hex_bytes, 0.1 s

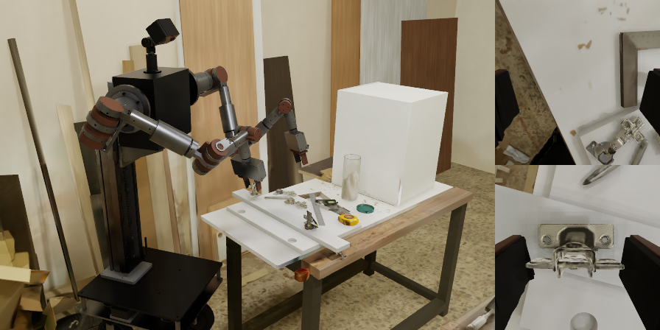R 25 783 1876, 20 94 27, 79 0 -61, 52. L 260 746 2103, 29 95 -10, 29 -19 -94, 72. Camera 887, 0 34 94, 100 0 0

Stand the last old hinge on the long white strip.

7F17FB82480080080053D800800800800800800000
